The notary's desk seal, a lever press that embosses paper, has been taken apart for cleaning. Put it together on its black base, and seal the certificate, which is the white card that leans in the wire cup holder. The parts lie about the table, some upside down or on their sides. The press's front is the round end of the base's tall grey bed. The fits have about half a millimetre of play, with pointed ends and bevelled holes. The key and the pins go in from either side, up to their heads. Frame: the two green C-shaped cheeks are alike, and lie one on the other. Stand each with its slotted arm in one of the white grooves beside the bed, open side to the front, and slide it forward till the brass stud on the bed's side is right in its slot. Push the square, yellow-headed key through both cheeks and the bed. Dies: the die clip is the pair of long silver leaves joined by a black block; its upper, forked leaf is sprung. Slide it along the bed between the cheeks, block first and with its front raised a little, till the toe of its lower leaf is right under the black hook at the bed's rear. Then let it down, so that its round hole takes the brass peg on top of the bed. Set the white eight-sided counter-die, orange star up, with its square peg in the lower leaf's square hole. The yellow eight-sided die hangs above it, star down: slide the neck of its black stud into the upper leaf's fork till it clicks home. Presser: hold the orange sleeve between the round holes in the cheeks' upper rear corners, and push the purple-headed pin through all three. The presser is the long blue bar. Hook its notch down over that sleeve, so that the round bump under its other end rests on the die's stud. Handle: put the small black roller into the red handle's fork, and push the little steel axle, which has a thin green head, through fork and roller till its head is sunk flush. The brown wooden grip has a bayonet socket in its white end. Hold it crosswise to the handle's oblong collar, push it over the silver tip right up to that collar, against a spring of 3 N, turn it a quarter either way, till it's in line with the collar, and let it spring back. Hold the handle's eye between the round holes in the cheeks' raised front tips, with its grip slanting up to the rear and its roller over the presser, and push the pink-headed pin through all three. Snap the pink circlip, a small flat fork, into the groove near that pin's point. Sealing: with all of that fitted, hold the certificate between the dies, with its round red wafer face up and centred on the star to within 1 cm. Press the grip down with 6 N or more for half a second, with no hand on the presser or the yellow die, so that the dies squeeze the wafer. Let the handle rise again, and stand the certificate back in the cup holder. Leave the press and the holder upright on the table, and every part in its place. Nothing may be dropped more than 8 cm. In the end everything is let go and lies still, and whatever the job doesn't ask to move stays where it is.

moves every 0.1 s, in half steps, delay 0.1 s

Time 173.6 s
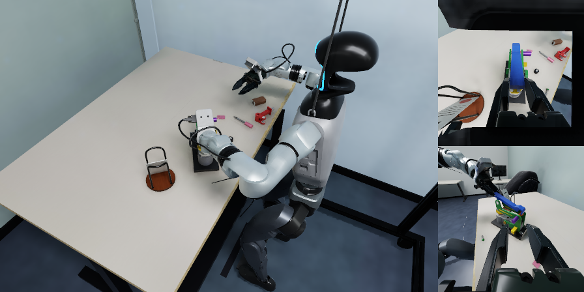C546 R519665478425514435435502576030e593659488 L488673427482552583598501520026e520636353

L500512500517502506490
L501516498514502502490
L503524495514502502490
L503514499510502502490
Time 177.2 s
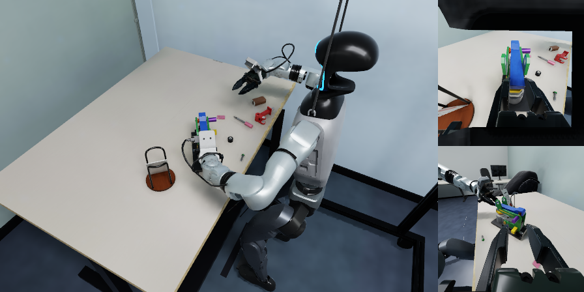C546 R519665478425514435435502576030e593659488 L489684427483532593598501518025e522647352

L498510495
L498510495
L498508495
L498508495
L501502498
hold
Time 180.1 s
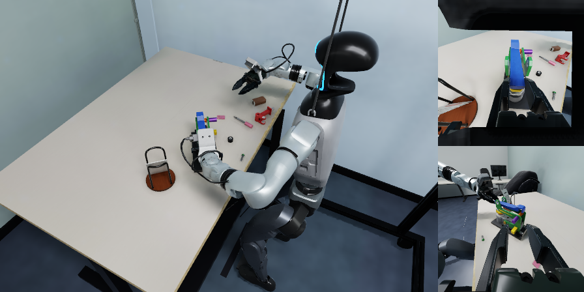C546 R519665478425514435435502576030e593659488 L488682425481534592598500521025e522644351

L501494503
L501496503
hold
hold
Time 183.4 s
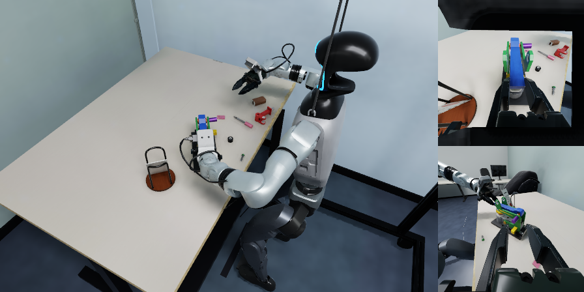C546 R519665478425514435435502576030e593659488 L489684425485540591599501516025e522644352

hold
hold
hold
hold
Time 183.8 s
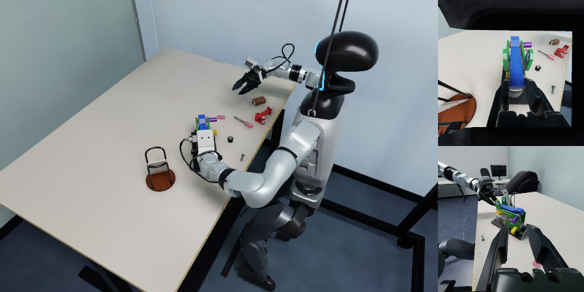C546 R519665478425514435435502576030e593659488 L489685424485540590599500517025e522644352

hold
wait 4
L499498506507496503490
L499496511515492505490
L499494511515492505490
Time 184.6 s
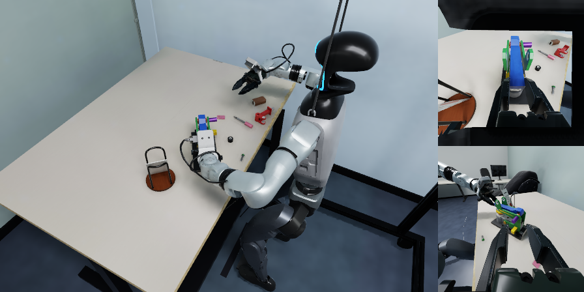C546 R519665478425514435435502576030e593659488 L489685424484539590598500518025e522644352

L498484510511496505490
L496476509507498503490
L494474508507498503490
L494472508507500503490
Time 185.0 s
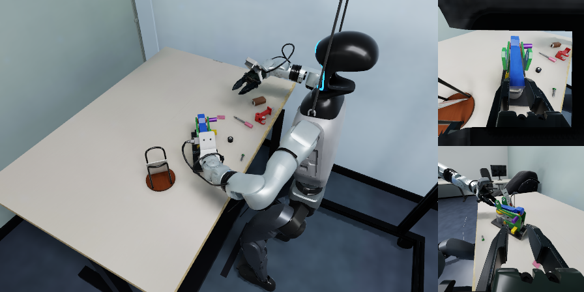C546 R519665478425514435435502576030e593659488 L489685425481537591598500520025e522645351

L498468510507502503490
L498466510509502504490
L498464513509502504490
L498460514511502505490
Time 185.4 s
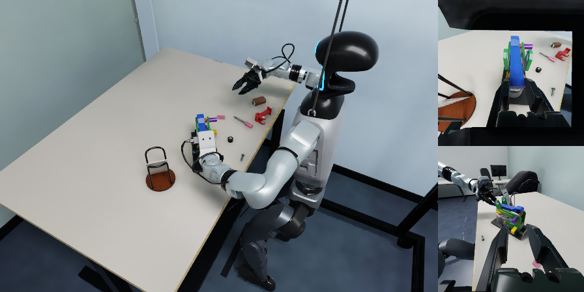C546 R519665478425514435435502576030e593659488 L489684424481538591598499521025e523644351

L498462513509502504490
L498474513511502505490
L500486513509502504490
L499490515510502507490
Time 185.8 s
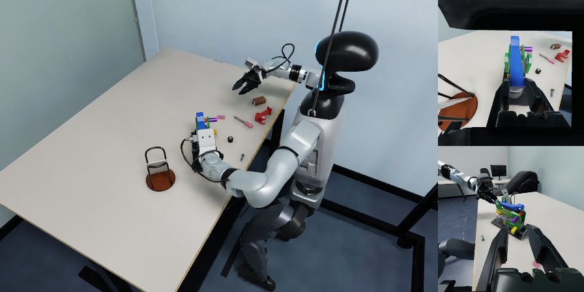C546 R519665478425514435435502576030e593659488 L489682424481537591598499521025e523642351

L498490513508502506490
L498486513508502506490
L499482511509502504490
L501482512509502504490
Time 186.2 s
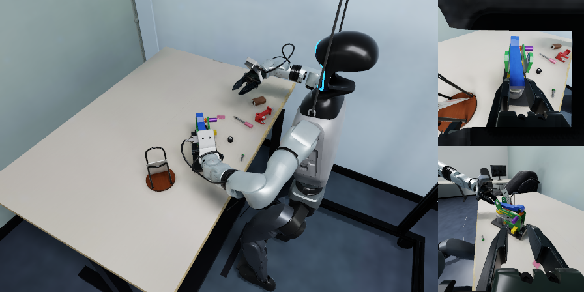C546 R519665478425514435435502576030e593659488 L489683424480537591598499522025e523643351

L501482512509502504490
L500480513509502504490
L499484511506502505490
L499488506
L500492504
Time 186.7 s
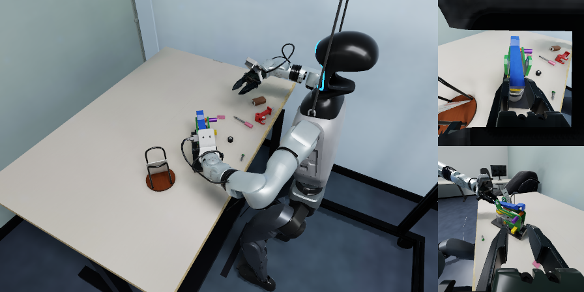C546 R519665478425514435435502576030e593659488 L489682425480535592598500521025e523644351

L501496503
hold
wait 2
L499500497495502497490
L499500497488504497490
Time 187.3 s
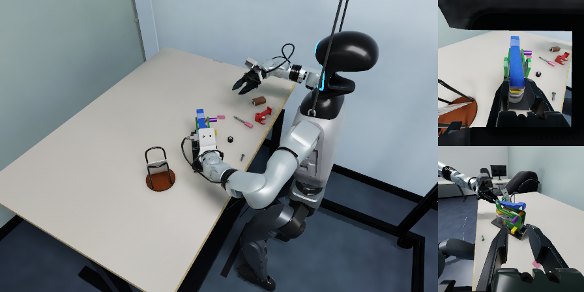C546 R519665478425514435435502576030e593659488 L488681426480533592598501521025e522643351

L501504494484504497490
L502506492482504496490
L502506492482504496490
L500504491483502494490
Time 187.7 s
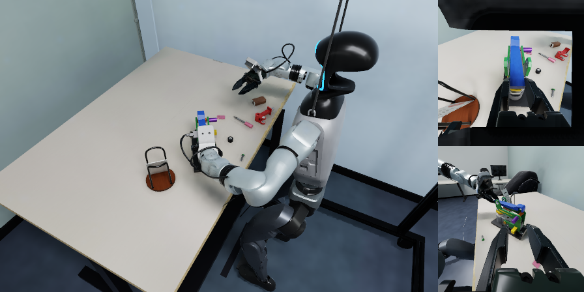C546 R519665478425514435435502576030e593659488 L488681425483541590598502518025e522642351

L500504491487500494490
L499504493493500497490
L499508497
L499512497
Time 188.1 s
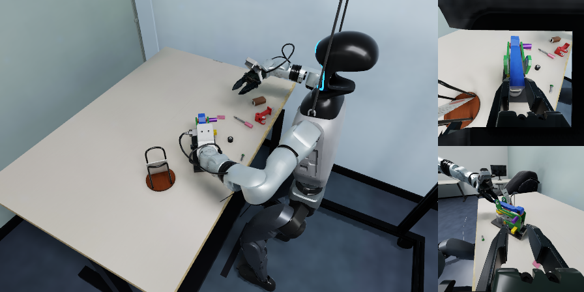C546 R519665478425514435435502576030e593659488 L489681424485546587599501516025e521640352

L497518496
L499520497
L499520497
L500520496
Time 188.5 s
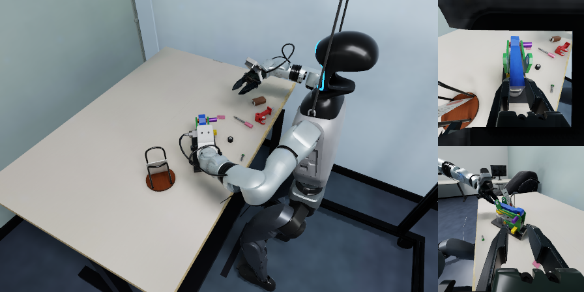C546 R519665478425514435435502576030e593659488 L489683425485546588599501516025e521642352

L499516493
L499514493
L499510493495498497490
L501510494495498497490
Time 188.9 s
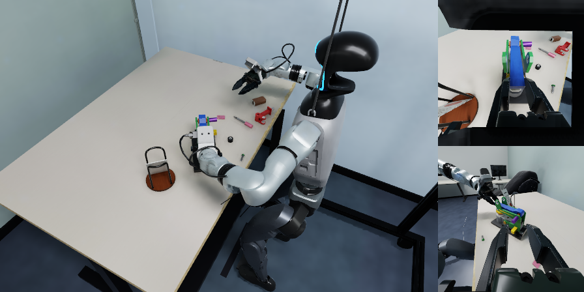C546 R519665478425514435435502576030e593659488 L489684425485545588599502516025e521643352

L499510493495498497490
L499510493
L499510493
L501508494
L501508494
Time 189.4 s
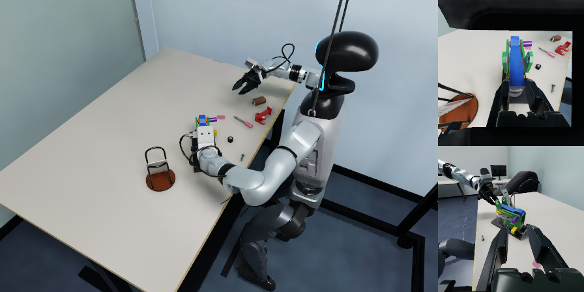C546 R519665478425514435435502576030e593659488 L489684425485546588599502516025e521643352

L501508494
L500506496
L500506496
L500506496
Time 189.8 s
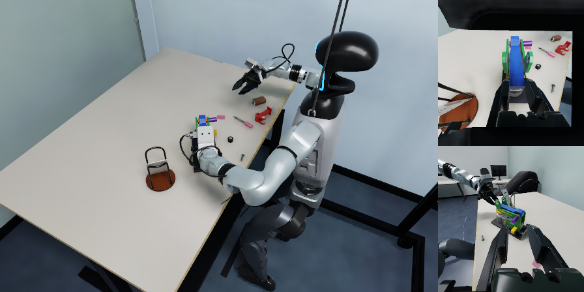C546 R519665478425514435435502576030e593659488 L489684425485546588599502516025e521643352

L500504496
hold
hold
hold
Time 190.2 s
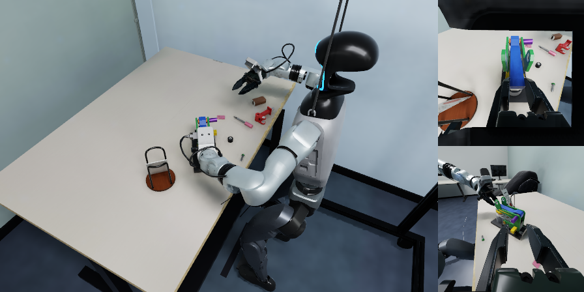C546 R519665478425514435435502576030e593659488 L489685424485547587599501516025e521643352

hold
hold
R521518512507500490514 L500498500500500500516
R543534525517502479514 L497498501500500500516
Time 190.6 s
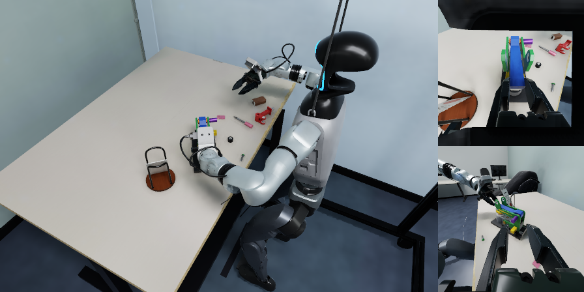C546 R519665478425515435435502576033e594659488 L489685424485547587599501516025e521642352

R559544535523502471509 L500494491500500500513
R561542534525502472500 L503478493507502503500
R542528524516500481500 L503478495507502503500
R543530525518500480500 L503470493508504502500
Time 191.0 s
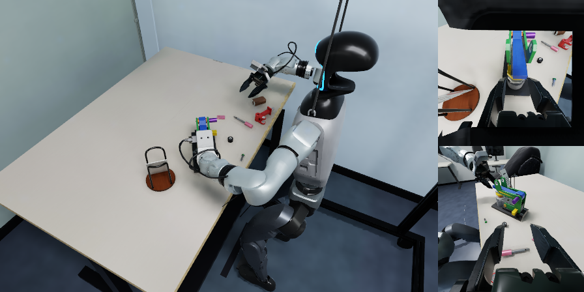C546 R529673484428535440437503577044e600654489 L488686420484551585598501518039e522640351

R548534529519500478500 L506466483508504502500
R544530528518502480500 L503470484506502501500
R543530527518502482500 L491448500513510502500
R549534532522504477500 L478428509515516501500
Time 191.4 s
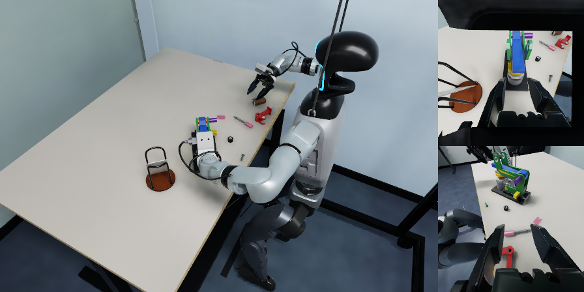C546 R536678488434550444437503578044e603650488 L489683417486550585599501516039e524636350

R543530527518502480500 L473436505513512502500
R542530529518502480500 L476442504511512501500
R549536532519502478500 L476442509513514502500
R545532530518502480500 L478448509513512502500
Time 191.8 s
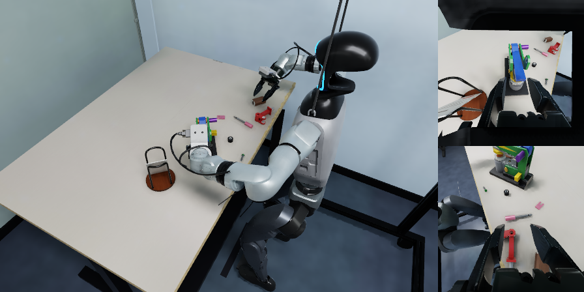C546 R544683492440563451438503578044e606646488 L485674417493546589600500508039e523636351

R545532530518502480500 L487470505506506501500
R544532532518502480500 L496486505
R546532533519504478500 L499490506
R540530528516504481500 L498488508505502503500
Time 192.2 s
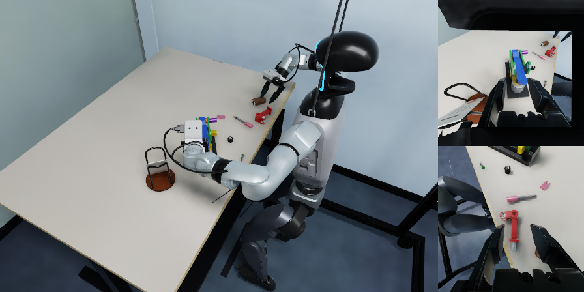C546 R552689496449575458438502579044e608643487 L483670417496544590600499505039e521637352

R534526523512504484500 L500488509505502503500
R529522518510502487500 L500488509505502503500
R526518519510502487500 L501490507505502504500
R523516517510502489500 L500492504
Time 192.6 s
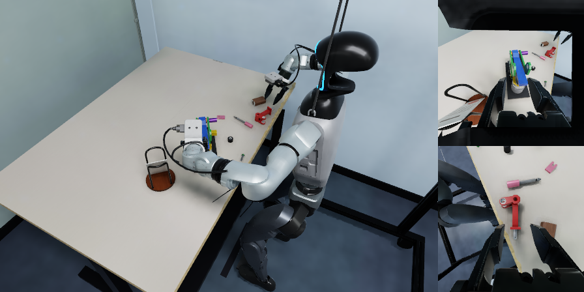C546 R556693498455582464439502579044e608641487 L483670418496544590600499505039e521637352

R518512513506504492500 L500494504
R513514510503504495500 L500498500
R508516506 L500500500
R505520504502502496500
